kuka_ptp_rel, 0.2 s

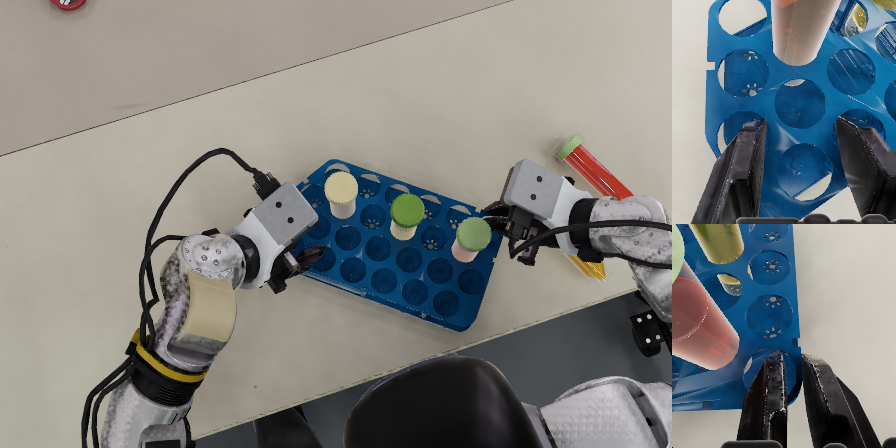R joints 10 -57 -21 -36 35 52 48, 228 -187 94, 47 56 -68, 74 -68 -5, 10. L joints -51 37 -29 -19 -18 71 -53, 284 14 90, 15 -66 -74, -96 -27 4, 40. Camera 86 55 963, 22 -9 -97, -37 -93 0

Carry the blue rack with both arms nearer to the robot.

R: PTP_REL {A1 0.30, A2 0.94, A3 2.21, A4 1.48, A5 -1.76, A6 -2.49, A7 -0.31}
R: GRIP(0.0)
L: PTP_REL {A1 1.31, A2 -0.45, A3 -0.78, A4 1.27, A5 0.78, A6 -2.22, A7 0.59}
L: GRIP(0.0)
